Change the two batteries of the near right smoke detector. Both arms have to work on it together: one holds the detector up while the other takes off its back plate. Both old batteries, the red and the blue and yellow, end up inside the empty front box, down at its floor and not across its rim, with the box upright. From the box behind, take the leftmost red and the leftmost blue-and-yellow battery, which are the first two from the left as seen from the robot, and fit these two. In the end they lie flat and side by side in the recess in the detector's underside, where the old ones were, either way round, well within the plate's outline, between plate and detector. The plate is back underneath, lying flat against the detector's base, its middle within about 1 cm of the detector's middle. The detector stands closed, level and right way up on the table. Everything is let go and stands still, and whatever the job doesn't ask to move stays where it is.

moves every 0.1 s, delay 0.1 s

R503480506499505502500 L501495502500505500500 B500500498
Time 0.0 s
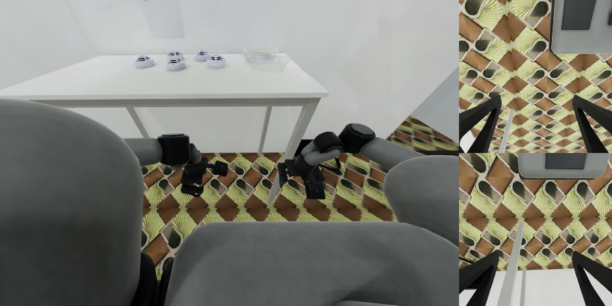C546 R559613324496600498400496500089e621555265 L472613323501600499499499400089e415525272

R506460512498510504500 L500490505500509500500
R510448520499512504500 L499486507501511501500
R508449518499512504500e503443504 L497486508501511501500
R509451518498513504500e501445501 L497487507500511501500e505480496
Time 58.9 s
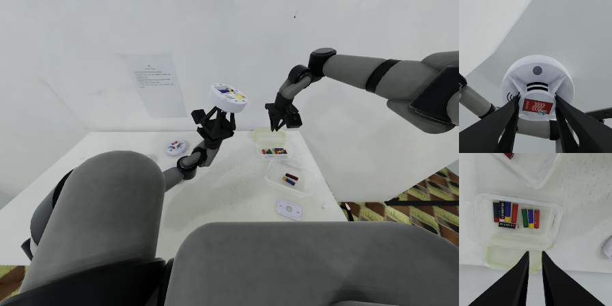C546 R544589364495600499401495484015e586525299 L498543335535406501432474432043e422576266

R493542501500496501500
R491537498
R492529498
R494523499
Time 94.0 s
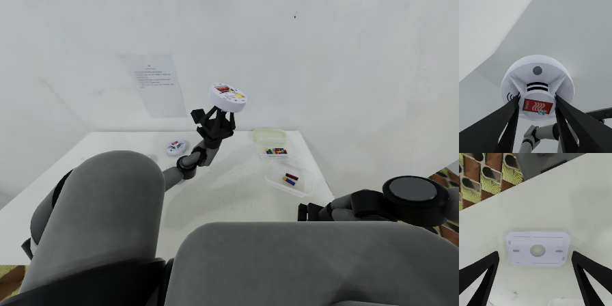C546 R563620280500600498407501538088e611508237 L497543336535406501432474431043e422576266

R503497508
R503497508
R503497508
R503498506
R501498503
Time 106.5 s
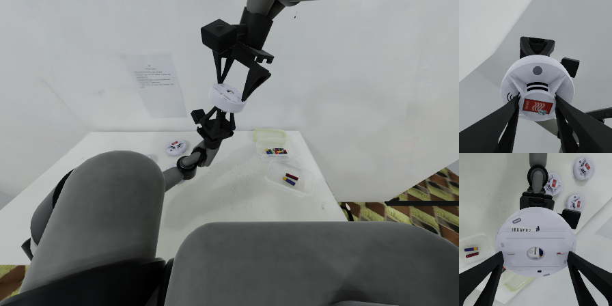C546 R501536337466594500429474565078e589494278 L497543335535406501432474431043e422576266

R500499500500500500510
hold
R500498502
R500498501
R505487501
R509476501
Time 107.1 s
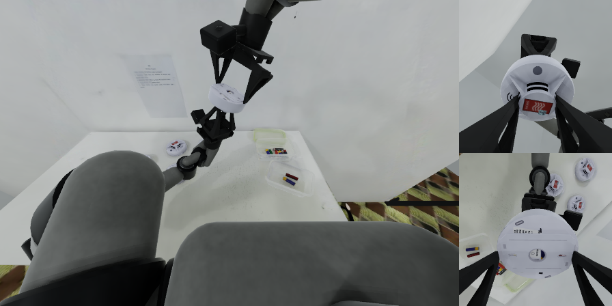C546 R501537336466594499428475565088e588493278 L497543335535406501432474431043e422576266

R507480502
R504489503
R502498500
hold
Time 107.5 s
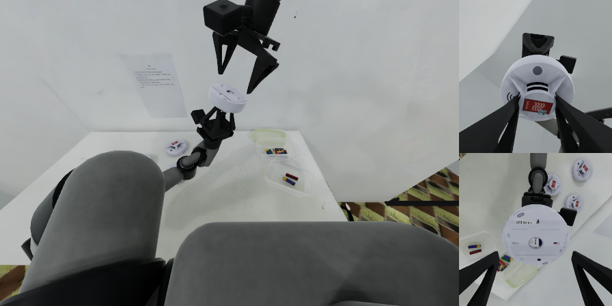C546 R502531336466594499428474565088e589493277 L497543335535406501432474431043e422576266

hold
R513492501
R526484502
R538483506
R542486507 Le504508497
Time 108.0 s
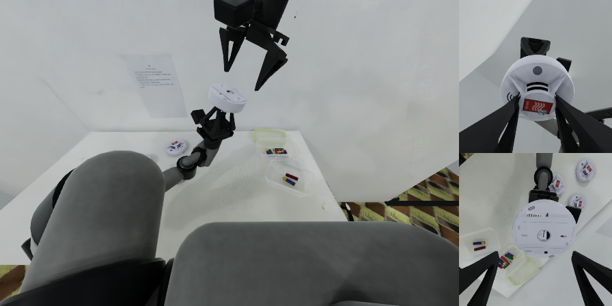C546 R508528336466594498427475564088e591493274 L497543335535406501432474431043e422576266

R544495506 L517497488508503508490e504504502
R546501507 L534496476515507515490
R549505508 L541493472518509519490
R550505509 L539492473519508519490
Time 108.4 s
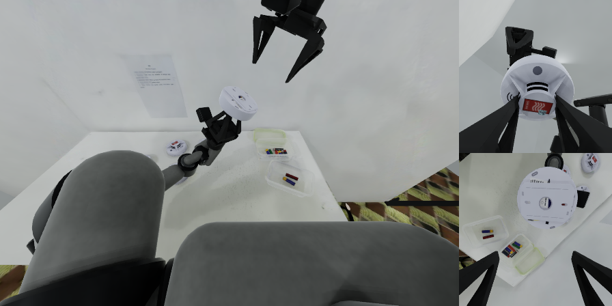C546 R525526338466594499427475564088e598494268 L505544329547413487432473432043e422576268

R550505508 L535499473519508519490
R549504508 L532505472519508519490
R531502506 L528510475519507519490
R512501503 L526512477519507519490
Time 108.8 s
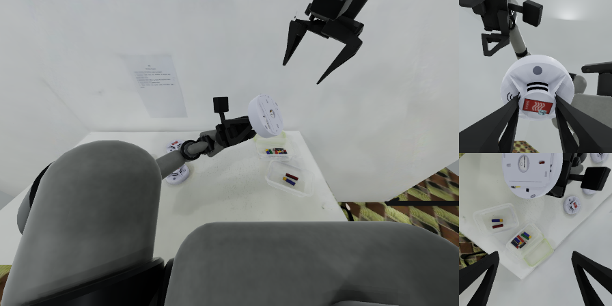C546 R543528340465594499428474565088e603497263 L519546319566436460432472432043e423570274

L522516479520507519490
L519519480521506519490
Re495494498 L514522484520506519490
Re494493498 L510524487520506518490
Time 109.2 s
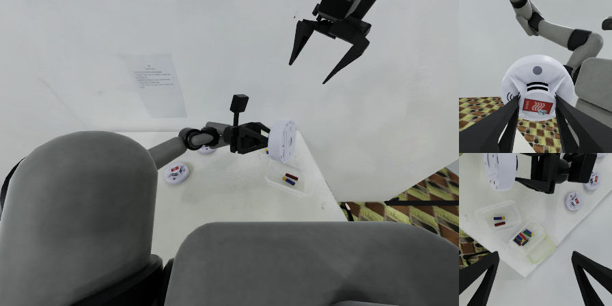C546 R545528341466594499429475565088e604497262 L527555310575470441434473430043e423564279

R499498501 L506527492521506518490
R498495501 L503527493520506518490
L499527498520505518490
L496528501521505518490
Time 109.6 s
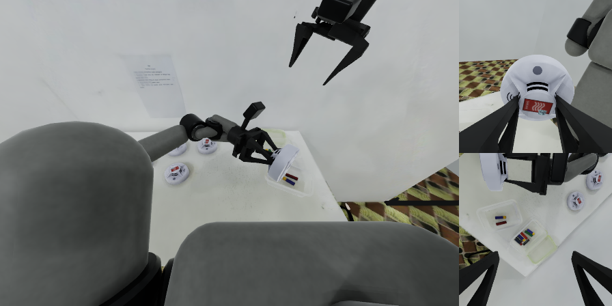C546 R545529341467594498428476565088e603496262 L529568307573509432436476427043e423558282

L492528506521505518490
L490528508521505517490
Re495494498 L486526513521505517490
Re494493497 L483524516521505517490
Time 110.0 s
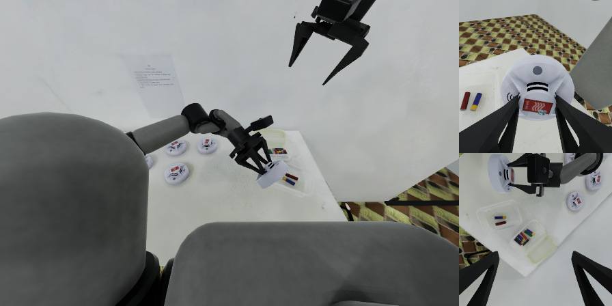C546 R545529341466594498428476565088e602496262 L526581310561546436436481425043e424551285

R499498500 L481521521522505517490
R499497499 L480520524522505517490e503471505
L478515527522505517490e503468504
L475511534523504517490
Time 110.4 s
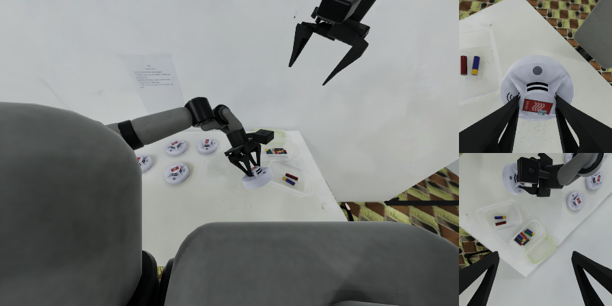C546 R545529341466594498428475565088e601494261 L518592316541576449433487427043e425543287

L473506538524503516490
L473506536523504516490
L472501537522505516490
Re494494499 L472496539522505516490e505471499
